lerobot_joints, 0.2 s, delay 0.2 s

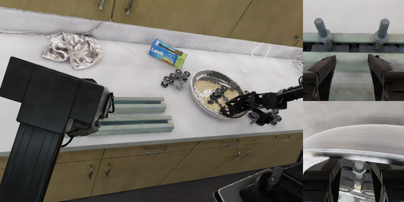R joints -47 55 -1 -115 -23 -124, 427 -644 30, 55 -8 -83, -23 94 -24, 30. L joints -32 46 19 -39 -34 20, 492 65 79, 81 -11 -58, -14 -99 -1, 40. Camera 29 193 710, 51 -46 -73, -37 -88 30
{"right_j1.pos": -46.8, "right_j2.pos": 54.9, "right_j3.pos": -1.3, "right_j4.pos": -114.5, "right_j5.pos": -22.9, "right_j6.pos": -124.2, "right_grip.pos": 46, "left_j1.pos": -32.5, "left_j2.pos": 46.2, "left_j3.pos": 18.8, "left_j4.pos": -38.8, "left_j5.pos": -34.2, "left_j6.pos": 19.7, "left_grip.pos": 62}

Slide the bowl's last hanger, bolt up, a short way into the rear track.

{"right_j1.pos": -46.5, "right_j2.pos": 54.8, "right_j3.pos": -1.3, "right_j4.pos": -114.9, "right_j5.pos": -23.0, "right_j6.pos": -123.4, "right_grip.pos": 45, "left_j1.pos": -32.5, "left_j2.pos": 46.2, "left_j3.pos": 18.8, "left_j4.pos": -38.8, "left_j5.pos": -34.2, "left_j6.pos": 19.7, "left_grip.pos": 61}
